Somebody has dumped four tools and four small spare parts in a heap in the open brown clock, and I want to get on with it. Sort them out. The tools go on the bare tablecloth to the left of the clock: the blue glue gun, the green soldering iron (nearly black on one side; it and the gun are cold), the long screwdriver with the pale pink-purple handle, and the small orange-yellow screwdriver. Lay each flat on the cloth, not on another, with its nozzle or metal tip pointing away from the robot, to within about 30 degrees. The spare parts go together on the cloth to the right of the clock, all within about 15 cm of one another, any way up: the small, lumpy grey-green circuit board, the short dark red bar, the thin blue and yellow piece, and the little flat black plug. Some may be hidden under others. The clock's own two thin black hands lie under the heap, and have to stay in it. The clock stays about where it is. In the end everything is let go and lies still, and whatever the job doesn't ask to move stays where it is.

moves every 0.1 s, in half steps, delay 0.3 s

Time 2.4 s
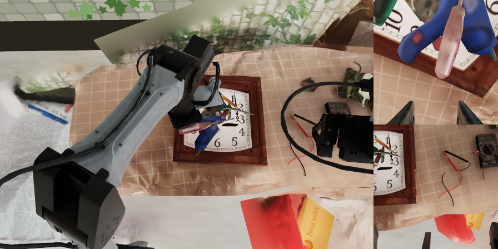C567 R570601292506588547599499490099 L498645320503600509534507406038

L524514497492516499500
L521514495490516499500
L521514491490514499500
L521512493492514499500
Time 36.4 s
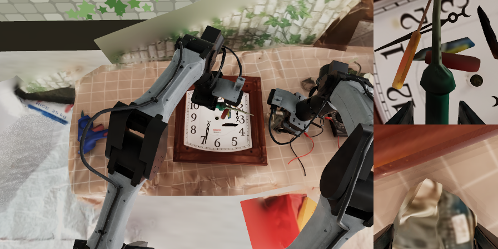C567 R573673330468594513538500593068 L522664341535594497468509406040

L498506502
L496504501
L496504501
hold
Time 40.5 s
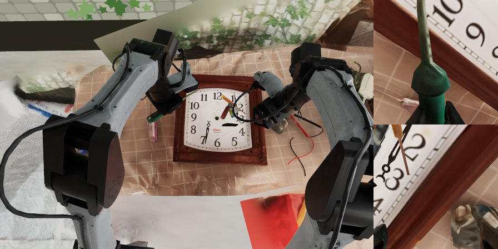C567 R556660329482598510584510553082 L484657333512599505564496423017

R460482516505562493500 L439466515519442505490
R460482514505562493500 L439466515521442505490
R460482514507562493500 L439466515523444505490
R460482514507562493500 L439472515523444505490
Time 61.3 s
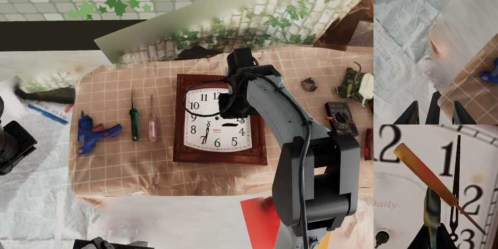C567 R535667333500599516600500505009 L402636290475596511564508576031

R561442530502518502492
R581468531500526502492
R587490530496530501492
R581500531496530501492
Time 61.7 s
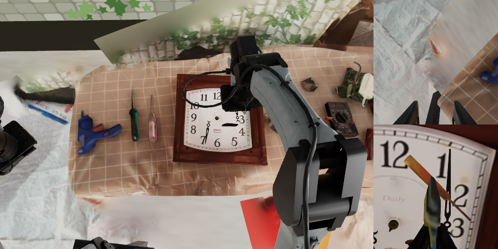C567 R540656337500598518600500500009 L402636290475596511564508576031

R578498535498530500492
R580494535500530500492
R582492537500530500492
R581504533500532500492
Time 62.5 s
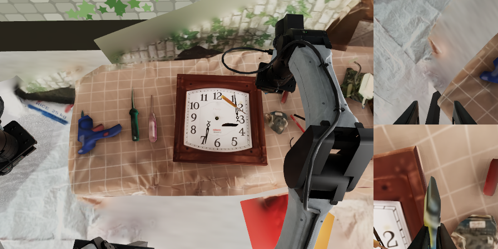C567 R564658349505598517596500472009 L402636290475596511564508576031

R518530514504514499492
R514528514504510499492
R514528512504506499492
R514528510504504499492
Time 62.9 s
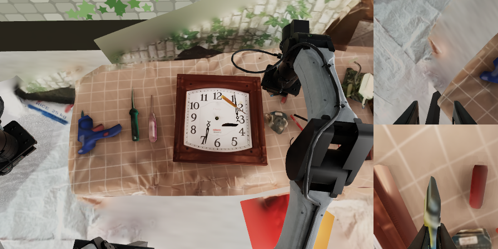C567 R568665349506599514593500462009 L402636290475596511564508576031

R513530508
R513526508
R514524510
R514524510
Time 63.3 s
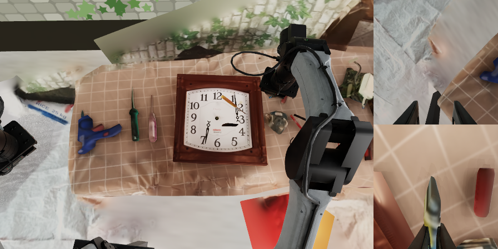C567 R568669349506599514592500461009 L402636290475596511564508576031

R514522510
R513518508
R513512506
R513508506
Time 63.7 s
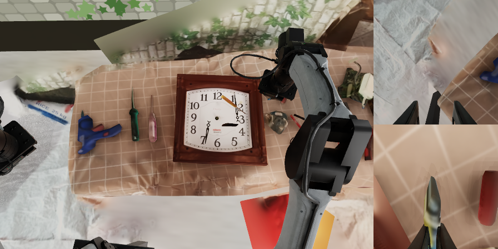C567 R568671350506599514592500461009 L402636290475596511564508576031

R513506506
R511506507
R511506505
R511506505
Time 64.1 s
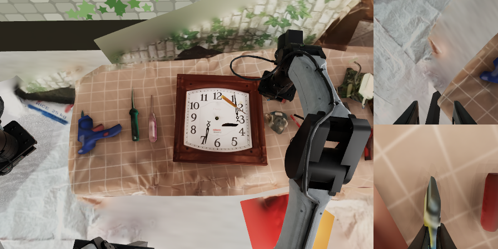C567 R568672350506599514592500461009 L402636290475596511564508576031

R506504501
R502502502
hold
hold
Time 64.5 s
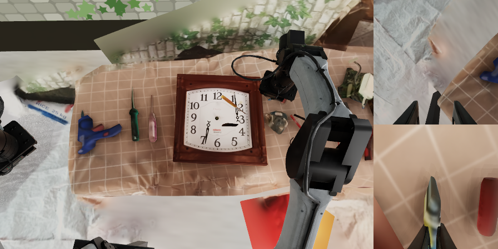C567 R570673350506599515592500460009 L402636290475596511564508576031

hold
R498500500500500500522
R498500500500500500522
R498500500500500500517
hold
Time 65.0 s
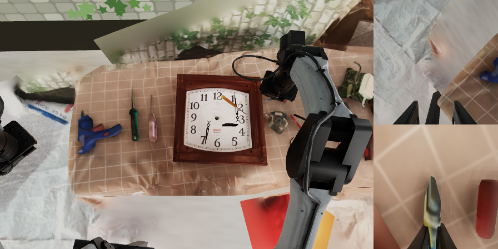C567 R570673350507599515592500460021 L402636290475596511564508576031

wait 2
R500482500
R500464500
R493442493500508500500
R484426488500518502500
R470432472498530502500
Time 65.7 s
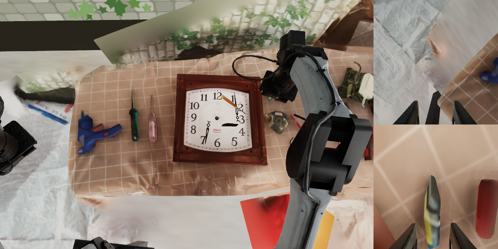C567 R570671351507599515591500459030 L402636290475596511564508576031

R454432462498540502500
R439434458500546502500
R435434455502550502500
R437442453503554504500
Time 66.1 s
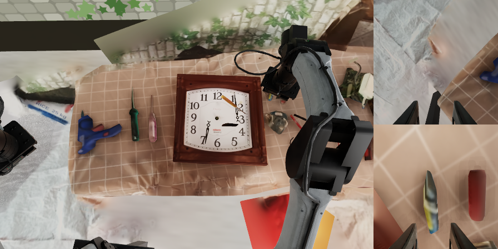C567 R567667348509599512585499447030 L402636290475596511564508576031

R430454449503554506500
R428462448501556506500
R436462449503556504500
R445458451504558501500
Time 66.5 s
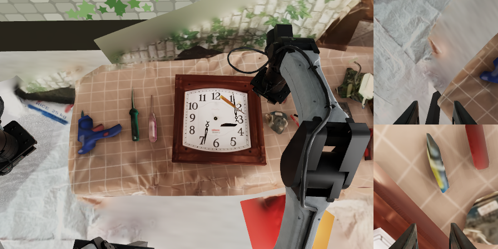C567 R556664342511599508569498428030 L402636290475596511564508576031

R447456451506558499500
R447456451506558497500
R445460451506558497500
R464462463504544497500
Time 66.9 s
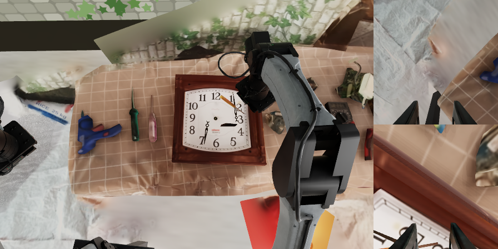C567 R546663335512599504548498412030 L402636290475596511564508576031

R472464462504542497500
R477466463503538495500
R476464461503536495500
R479464469503526495500
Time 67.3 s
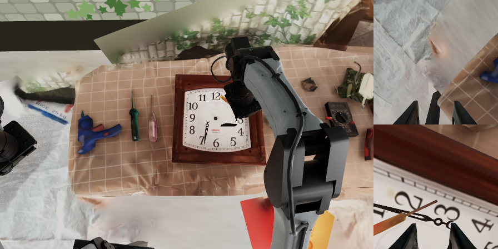C567 R539663331513599503531499405030 L402636290475596511564508576031

R484466470503520495500
R490468473503518495500
R490470471501516496500
R488468475503514495500
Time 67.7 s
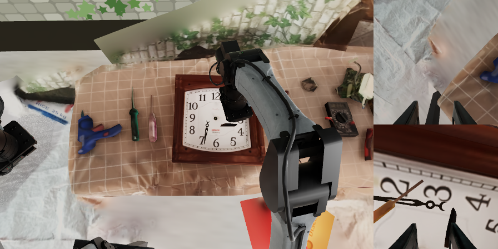C567 R535663328514599501517499401030 L402636290475596511564508576031

R488468475503514495500
R488470473501514496500
R490468475504512497500
R495468479502508498500
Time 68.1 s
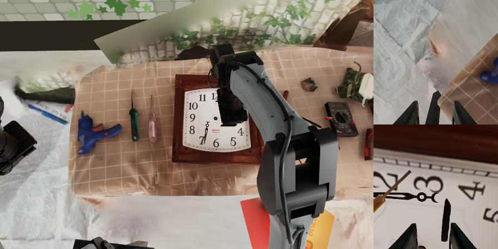C567 R532664326515599500509498400030 L402636290475596511564508576031

R499468482
R502466488
R502464488
R502466488
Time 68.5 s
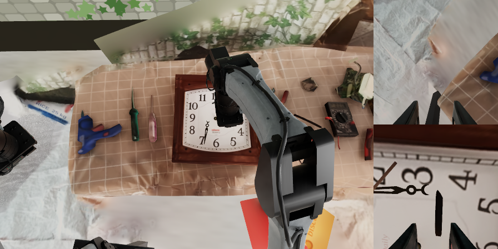C567 R531664325516599499504498400030 L402636290475596511564508576031

R502468488
R501478490
R501492494
R501502496
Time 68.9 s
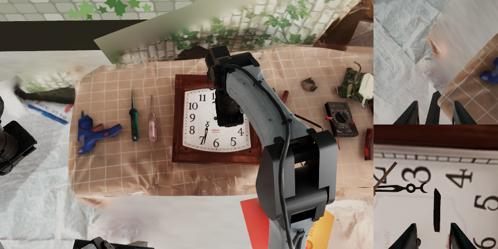C567 R531660324516599501503500400030 L402636290475596511564508576031

R502504500
R500504502
R500504502
R500504502
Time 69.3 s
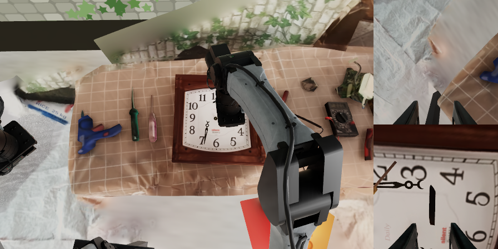C567 R531659323517599500504499400030 L402636290475596511564508576031

R500504502
R500504502
R500504502
R500504502
R500504502
R500504502
R500504502
R500504502
R500504502
R500504502
R500504502
R500504502
R503516504500500500505
R505528505500500500505
R505532503
R506534499
R504528499
R506524501
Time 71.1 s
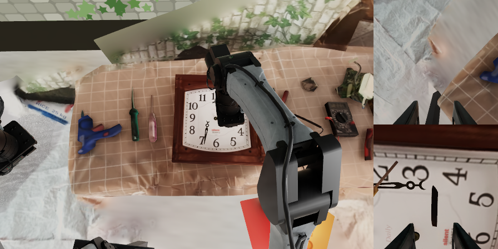C567 R531661324516599500504500400034 L402636290475596511564508576031

R506524501
R508526501
R508528499
R508522499
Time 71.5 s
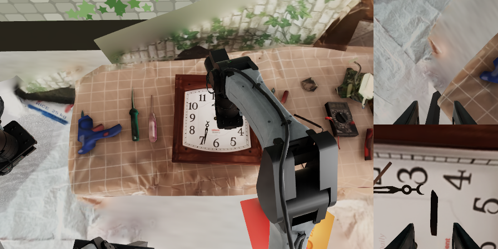C567 R531665324516599501504500400034 L402636290475596511564508576031

R508514499
R506508499
R506506497
R506508497
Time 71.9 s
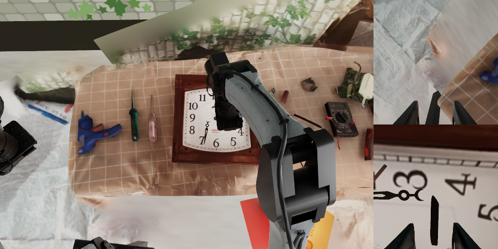C567 R531667324516599501504500400034 L402636290475596511564508576031

R506506497
R506506497
R506506497
R504504497
hold
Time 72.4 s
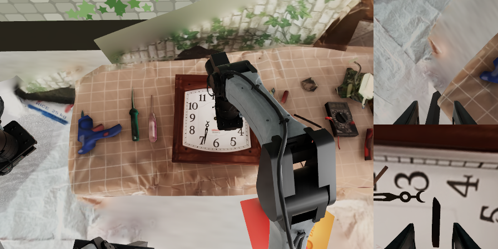C567 R532667324516599501504500400034 L402636290475596511564508576031

hold
hold
hold
R500500500500500498466
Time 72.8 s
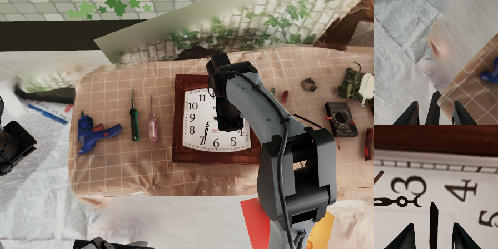C567 R532668324517599500504499400034 L402636290475596511564508576031

R500500500500500498466
R498500500500500500487
R498498500500500500492
R498498500500500500492
R498498500500500500492
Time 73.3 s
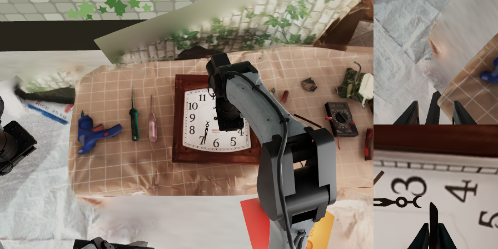C567 R532668324517599500504499400009 L402636290475596511564508576031

R498484500
R498470500
R511448505500498500492
R523430509500496500492
R549438515500480500492
R572452520498466500492
R584468522496454501492
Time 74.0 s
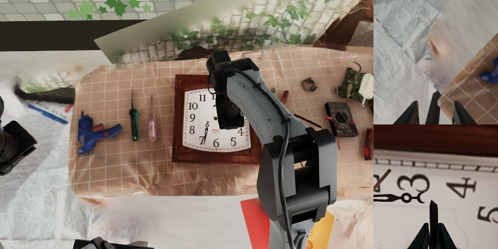C567 R533663326517599501506500400009 L402636290475596511564508576031

R583470529498446502492
R576472536501442504492
R570480538501440504492
R567484543503438506492
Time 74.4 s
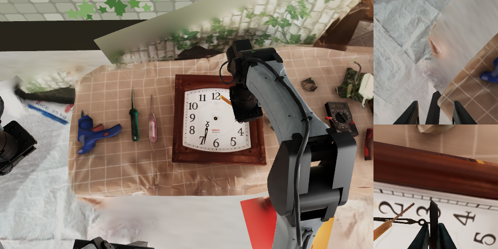C567 R548660329516599502523498403009 L402636290475596511564508576031

R567490543503438506492
R567492543503438506492
R568490549505438505492
R566488551507436505492
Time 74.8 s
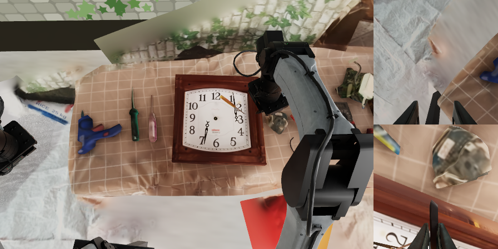C567 R559659333515599504544496410009 L402636290475596511564508576031

R566486549507436505492
R565488545507436503492
R565488543507438503492
R562500540505438503492
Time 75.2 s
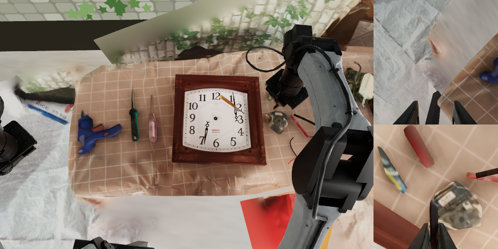C567 R573659339513599508566497425009 L402636290475596511564508576031

R560508540505438503492
R545528532505442503492
R526536525505448503492
R511536521507456503492
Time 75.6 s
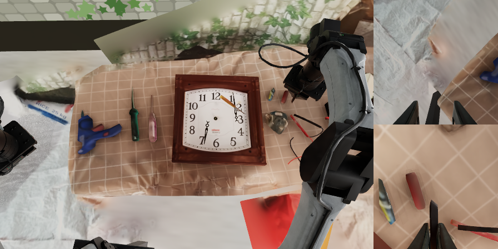C567 R586660345511599512584497445009 L402636290475596511564508576031

R499522522509468505492
R495522523509480505492
R493522523511488505492
R493524519509494507492
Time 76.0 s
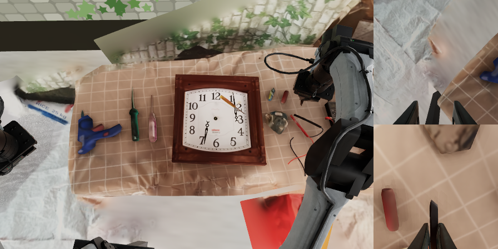C567 R591666346509599511593496464009 L402636290475596511564508576031

R492522517509496507492
R495512521511496507492
R495514521511498505492
R495514519509498505492
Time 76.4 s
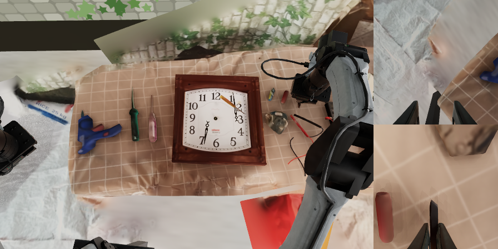C567 R591670346509599511594496467009 L402636290475596511564508576031

R494514517509498505492
R494508517509498507492
R494506515509498507492
R494500517509498507492
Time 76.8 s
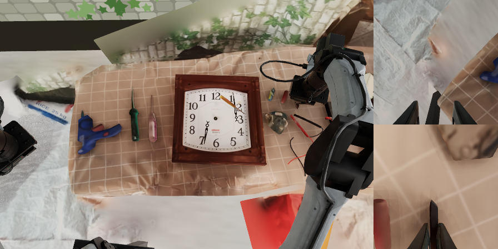C567 R591673346509599512594496467009 L402636290475596511564508576031

R494500515509498505492
R494498513507498505492
R494498513507498505492
R494496513507498505492
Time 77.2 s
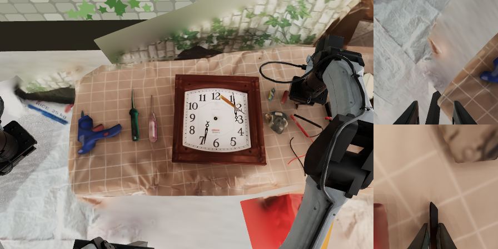C567 R591674347509599513594496467009 L402636290475596511564508576031

R495496509505498503492
R499496506
hold
hold
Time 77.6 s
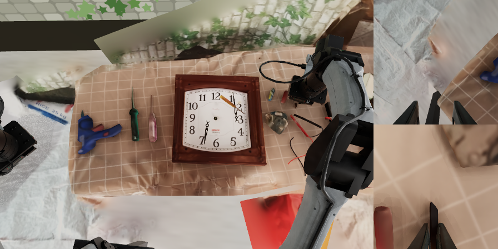C567 R590674348507599515595499468009 L402636290475596511564508576031

hold
hold
hold
R500498502502500500519
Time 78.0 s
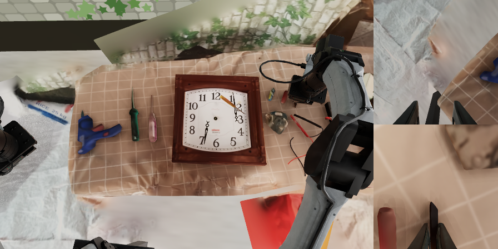C567 R590673348506599516595499468011 L402636290475596511564508576031

R500498500500502500519
R500500500500502500515
hold
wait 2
R500480498
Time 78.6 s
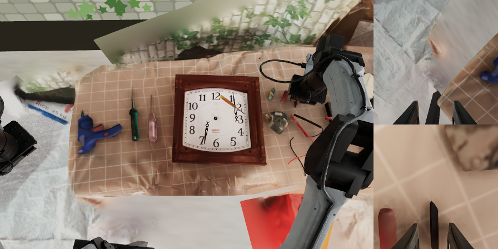C567 R590673348506599516595499468027 L402636290475596511564508576031

R500462498
R487440496500492498500
R475428494495482497500
R447436485491468495500
R429442482491456493500
R404464477487448492500
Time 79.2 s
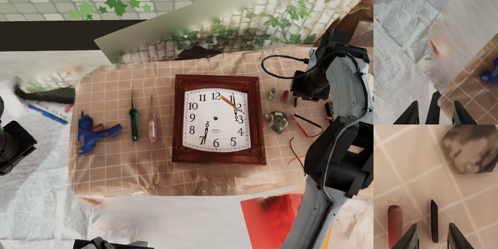C567 R591667350507598518595499469027 L402636290475596511564508576031

R396464477489444492500
R400460480492444489500
R408460481494446489500
R413462482494446489500
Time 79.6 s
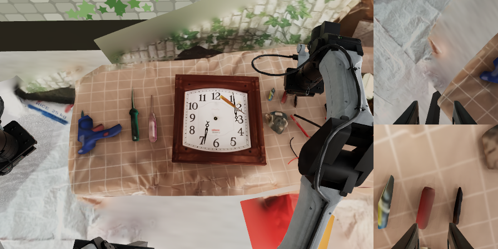C567 R579664349504599513600497491027 L402636290475596511564508576031

R414466480494446489500
R412468478494446489500
R412468476494446489500
R412464478495446491500
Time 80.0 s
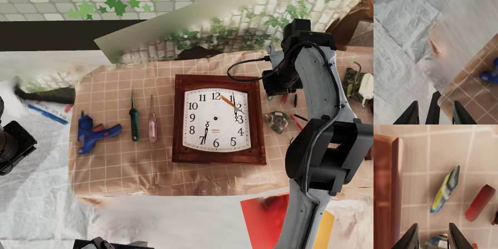C567 R564663348504599511598494518027 L402636290475596511564508576031

R414464478495446491500
R443464480497460492500
R447466485497464492500
R454468486497466494500
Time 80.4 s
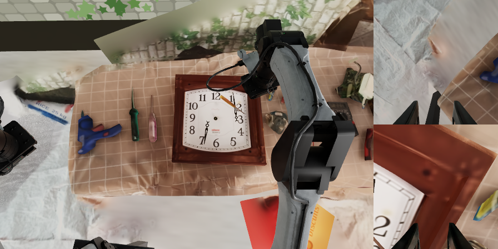C567 R548663346505600508589492546027 L402636290475596511564508576031

R452470489497466494500
R462484485495474495500
R465498483493476495500
R471506482493480495500
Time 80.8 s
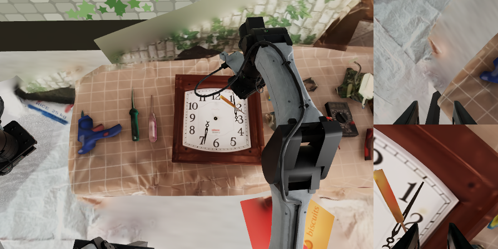C567 R541658347505599510580490559027 L402636290475596511564508576031

R474508486493482495500
R474510486493484495500
R474510486493484495500
R476508487493486495500
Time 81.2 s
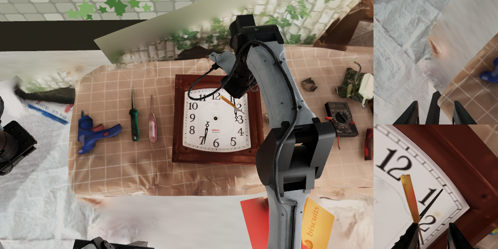C567 R537658346505599510575490565027 L402636290475596511564508576031

R478506487493486495500
R480506489493486495500
R484506486493490497500
R490504487495492497500
